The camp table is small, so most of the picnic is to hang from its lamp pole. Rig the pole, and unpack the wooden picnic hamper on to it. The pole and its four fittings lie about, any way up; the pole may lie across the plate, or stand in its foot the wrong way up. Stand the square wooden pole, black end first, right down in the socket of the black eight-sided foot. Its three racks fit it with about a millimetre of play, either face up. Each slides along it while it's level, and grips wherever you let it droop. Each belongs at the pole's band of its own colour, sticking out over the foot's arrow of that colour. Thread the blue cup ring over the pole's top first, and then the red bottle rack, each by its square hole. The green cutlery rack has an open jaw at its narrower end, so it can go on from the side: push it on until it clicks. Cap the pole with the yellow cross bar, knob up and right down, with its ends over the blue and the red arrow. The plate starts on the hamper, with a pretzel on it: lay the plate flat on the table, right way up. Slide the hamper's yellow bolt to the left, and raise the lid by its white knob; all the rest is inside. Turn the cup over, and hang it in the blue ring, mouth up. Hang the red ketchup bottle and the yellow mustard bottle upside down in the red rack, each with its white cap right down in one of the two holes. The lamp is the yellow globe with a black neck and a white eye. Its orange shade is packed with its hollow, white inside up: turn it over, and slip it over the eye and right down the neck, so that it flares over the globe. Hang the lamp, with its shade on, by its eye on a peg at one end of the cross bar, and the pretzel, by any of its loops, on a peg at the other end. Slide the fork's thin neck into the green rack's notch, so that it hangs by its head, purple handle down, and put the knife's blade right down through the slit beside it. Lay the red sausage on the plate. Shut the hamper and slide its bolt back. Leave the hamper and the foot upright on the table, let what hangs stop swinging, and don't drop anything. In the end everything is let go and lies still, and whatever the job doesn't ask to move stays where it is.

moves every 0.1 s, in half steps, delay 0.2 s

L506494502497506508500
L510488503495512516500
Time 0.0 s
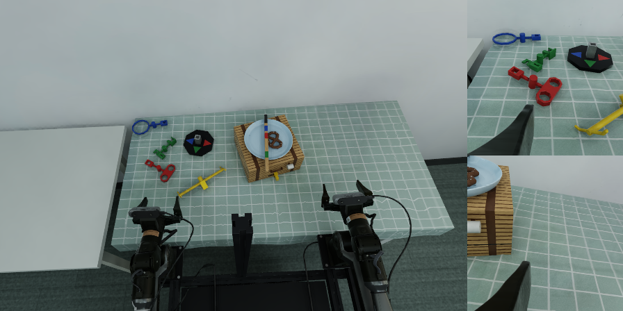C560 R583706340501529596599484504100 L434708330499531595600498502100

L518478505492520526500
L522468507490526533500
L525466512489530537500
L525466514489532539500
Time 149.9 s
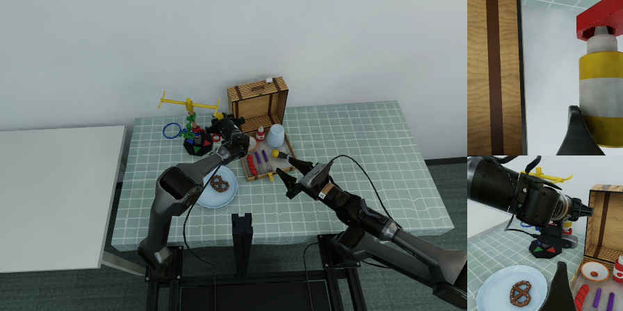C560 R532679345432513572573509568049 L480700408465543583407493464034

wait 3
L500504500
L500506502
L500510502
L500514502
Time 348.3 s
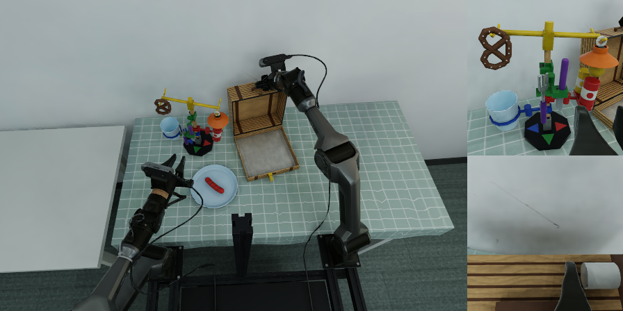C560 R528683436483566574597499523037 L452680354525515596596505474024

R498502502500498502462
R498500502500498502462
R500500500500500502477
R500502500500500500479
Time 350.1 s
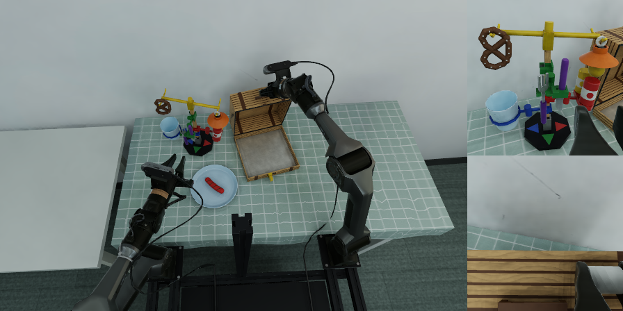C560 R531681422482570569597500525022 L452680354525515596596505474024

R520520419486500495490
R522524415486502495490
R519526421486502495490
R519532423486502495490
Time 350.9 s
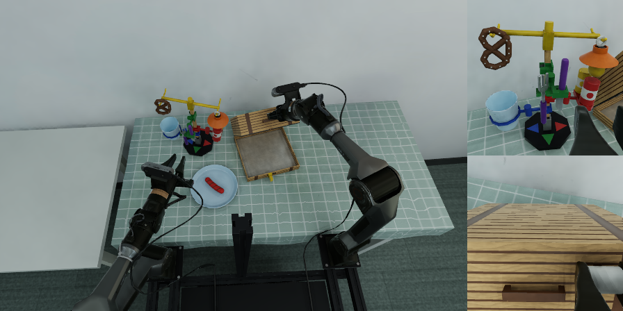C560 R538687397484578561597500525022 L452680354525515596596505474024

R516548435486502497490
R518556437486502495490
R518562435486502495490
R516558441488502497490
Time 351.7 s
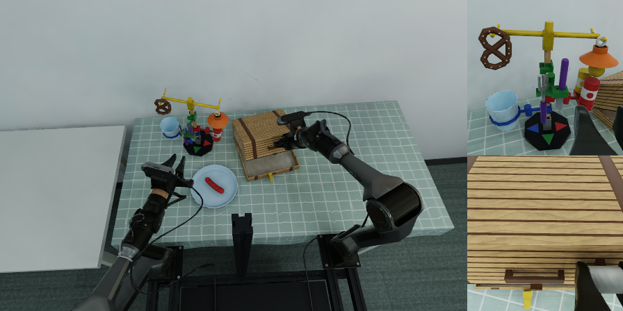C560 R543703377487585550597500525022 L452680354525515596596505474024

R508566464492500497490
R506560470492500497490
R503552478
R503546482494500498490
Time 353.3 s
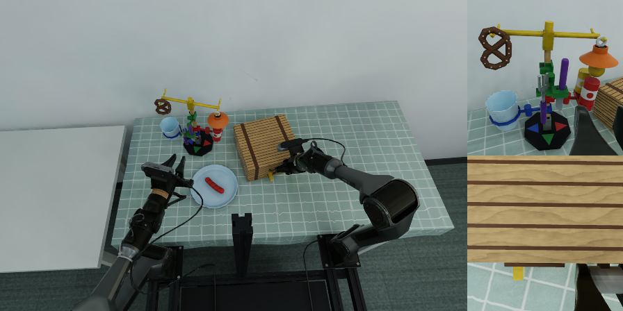C560 R546725367490590541597500525022 L452680354525515596596505474024

R500506498
R502504498
R502504498
hold
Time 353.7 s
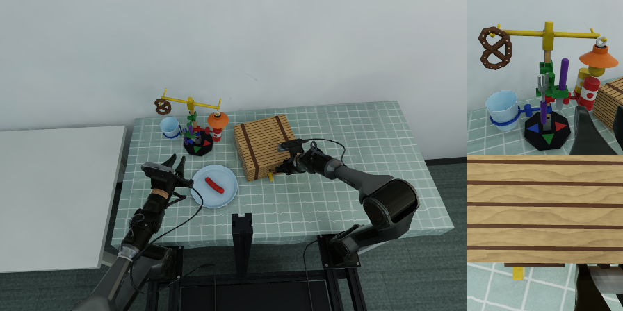C560 R546725367490590542597500525022 L452680354525515596596505474024

R502502498498502500519
R502502498498502500519
R502502498498500500515
hold
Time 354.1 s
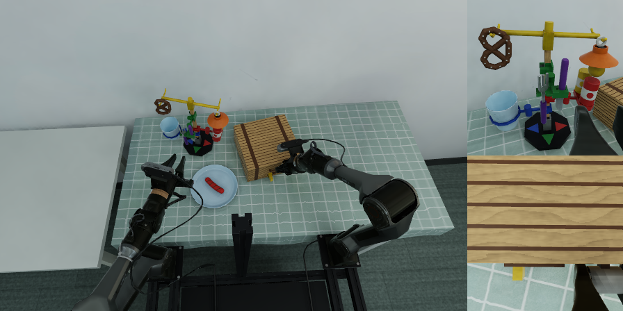C560 R546725366490591541597500523038 L452680354525515596596505474024

hold
hold
hold
hold
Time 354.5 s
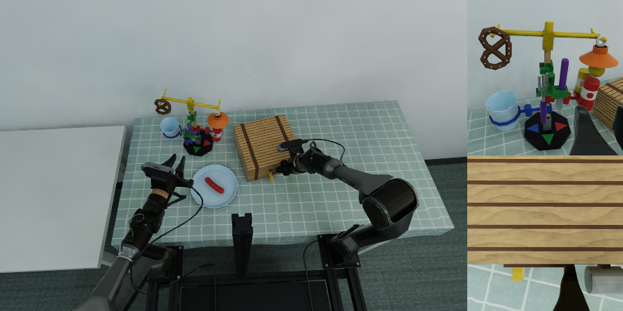C560 R546725366490591541597500524039 L452680354525515596596505474024

hold
hold
hold
R503478490
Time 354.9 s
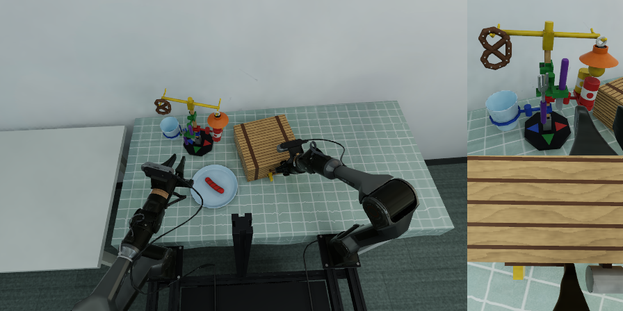C560 R546725366490591541597500525039 L452680354525515596596505474024

R505458482
R498450474
R490450473
R476470468504500500500
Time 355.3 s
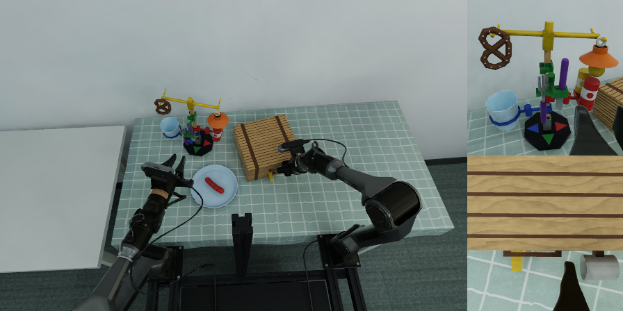C560 R547722364491591540597499524039 L452680354525515596596505474024

R466488468506500498500
R458504467510500503492
R458516467514502507492
R469512480512502507495
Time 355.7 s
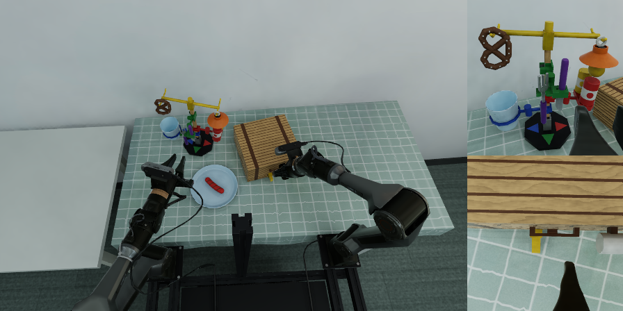C560 R542719358491591541597498526036 L452680354525515596596505474024

R471516490509504509500
R472518496507506509500
R472526496505508508500
R480520497504504506500
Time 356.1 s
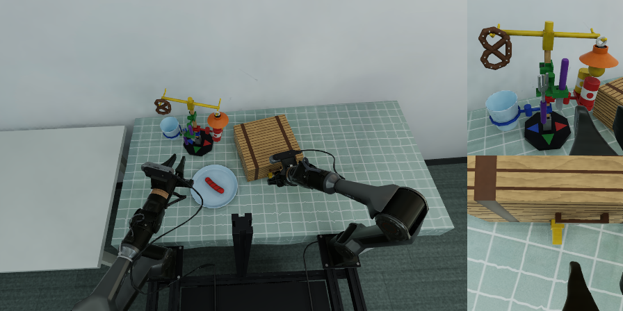C560 R537722355490589545597500523031 L452680354525515596596505474024

R484518499
R486518501504496500500
R486520501
R486520501504496498500
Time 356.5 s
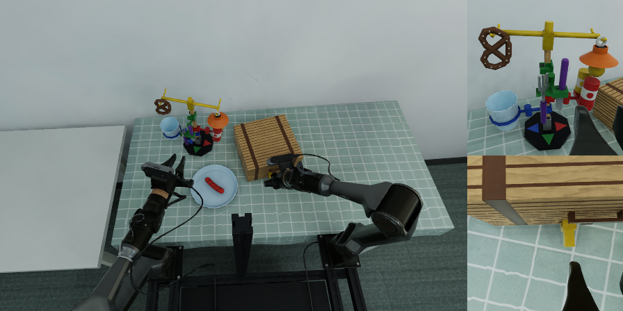C560 R535726354489588547598501521031 L452680354525515596596505474024

R488518499
R488518499504496500500
R488516499
R490512499
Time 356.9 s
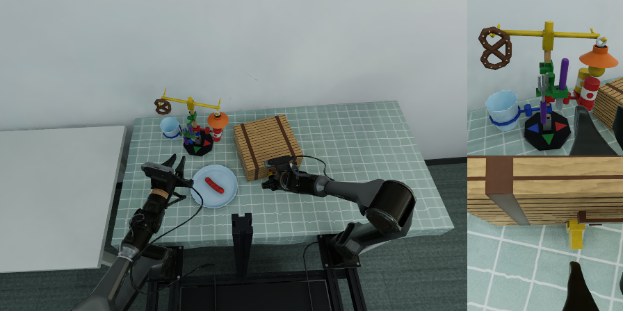C560 R534728354490587548598499522031 L452680354525515596596505474024

R492506499
R496504500
R496504498
R496504498
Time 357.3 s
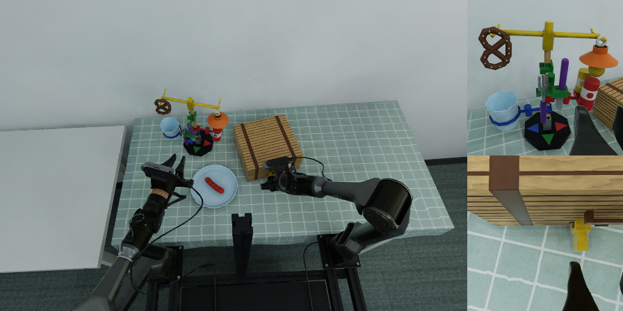C560 R533729354489587548597499523031 L452680354525515596596505474024

R496504498
R496502500
hold
hold
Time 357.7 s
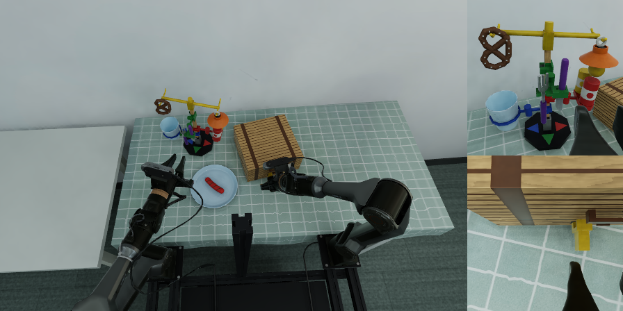C560 R533730354489587549597500523031 L452680354525515596596505474024

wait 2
R497518510
R495536522
R492548528
R494546530
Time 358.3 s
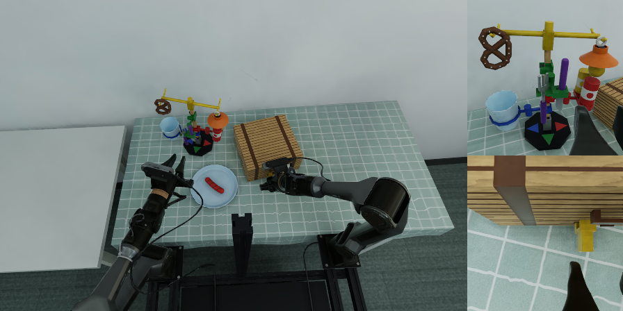C560 R532732355488587548597500524031 L452680354525515596596505474024

R498530524
R509516521
R519508519
R519506515
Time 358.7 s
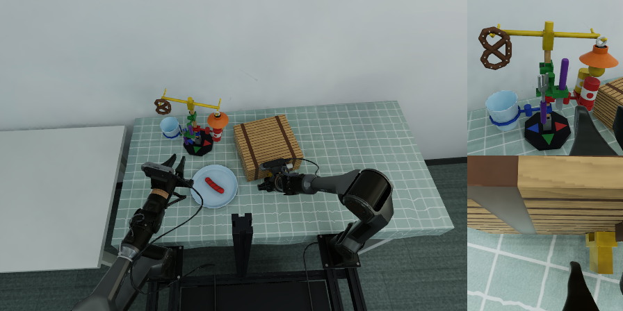C560 R531739358488587548597500525031 L452680354525515596596505474024

R521506511
R522502507500500498500
R524500508
R526500508
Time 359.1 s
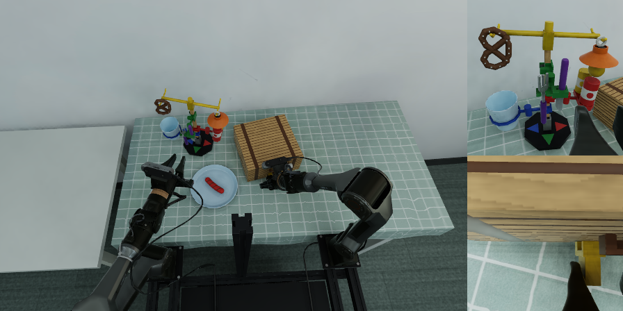C560 R533740360487587548597500525031 L452680354525515596596505474024

R526498508
R526496508
R518494507
R514492505
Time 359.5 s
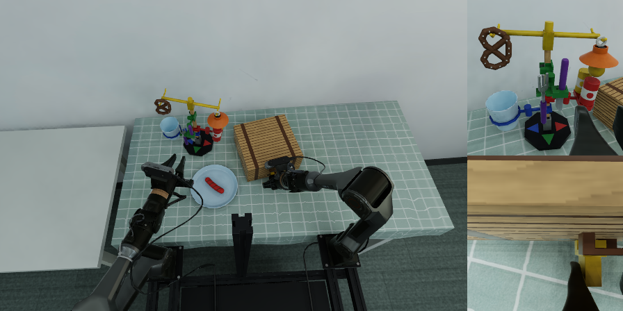C560 R536741361488587547597500525031 L452680354525515596596505474024

R510492505
R508492505
R508490505
R508490505
R506492504
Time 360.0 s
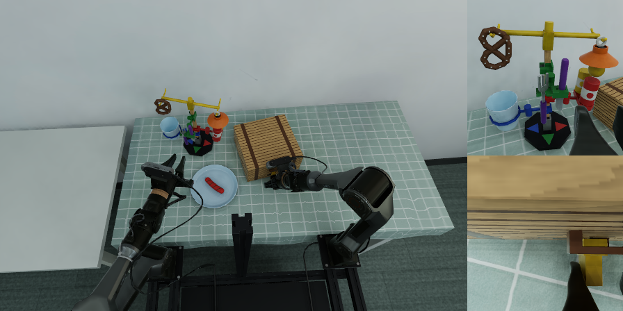C560 R537741361488587547597500525031 L452680354525515596596505474024

R504496504
hold
hold
hold
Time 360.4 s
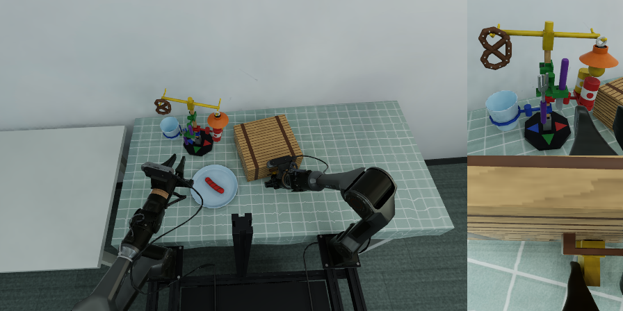C560 R537740361488587548597500525031 L452680354525515596596505474024

hold
R499484492
R499472482
R502452468
R503440458
R507432450
R511430451
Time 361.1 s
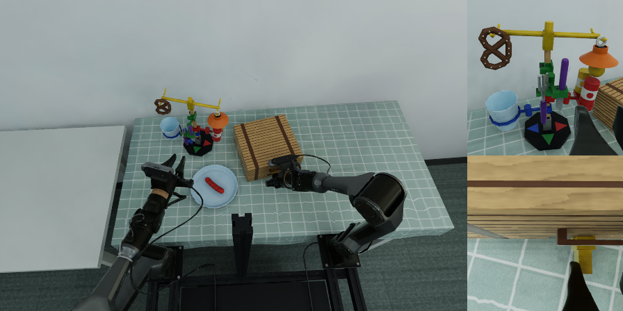C560 R538732358487586549597501524031 L452680354525515596596505474024

R506454466
R501478482
R496494494
R494496500
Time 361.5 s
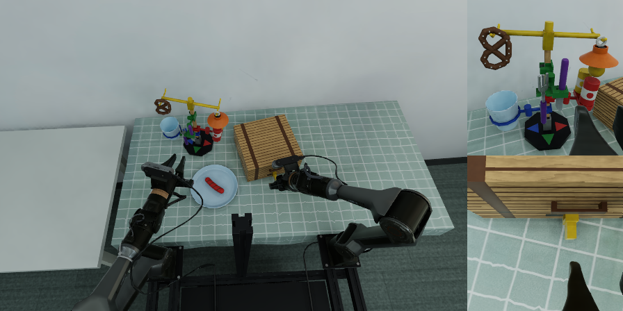C560 R540724352489587548597499523031 L452680354525515596596505474024

R494496500
R494496500
R494496500
R496498500
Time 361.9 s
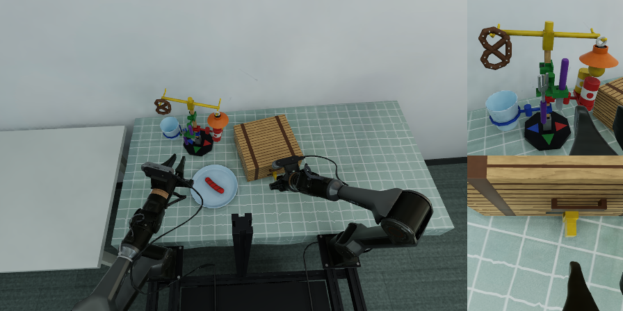C560 R540724352489587548597499524031 L452680354525515596596505474024

hold
hold
hold
hold
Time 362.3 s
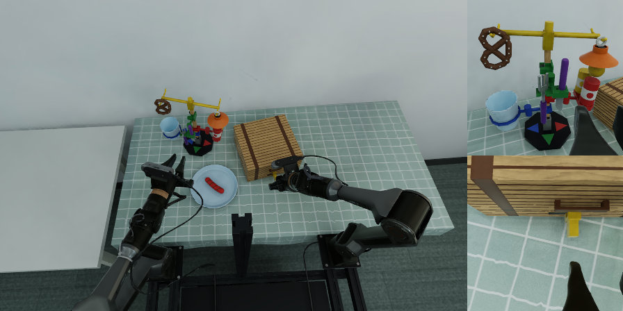C560 R539723352489587548597499524031 L452680354525515596596505474024

hold
hold
hold
hold
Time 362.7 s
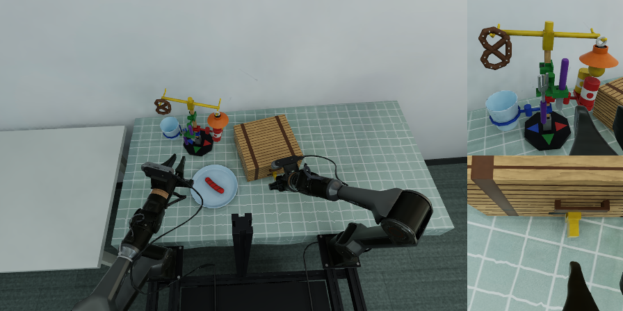C560 R539723352489587548597499524031 L452680354525515596596505474024

hold
hold
hold
hold
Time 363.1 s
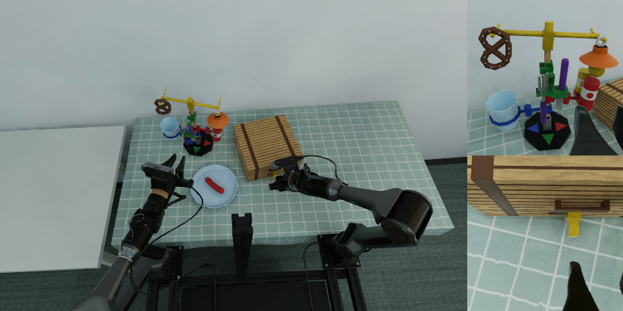C560 R539723352489587548597499524031 L452680354525515596596505474024

hold
hold
hold
hold
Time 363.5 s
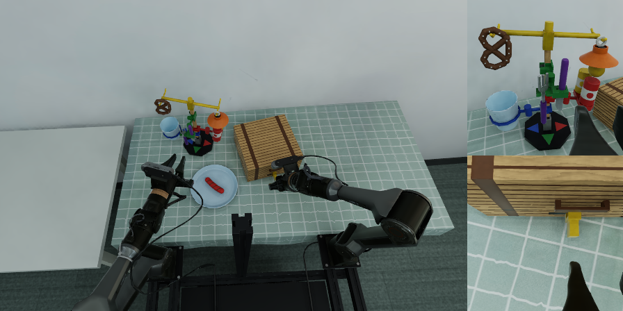C560 R539723352489587548597499524031 L452680354525515596596505474024

done
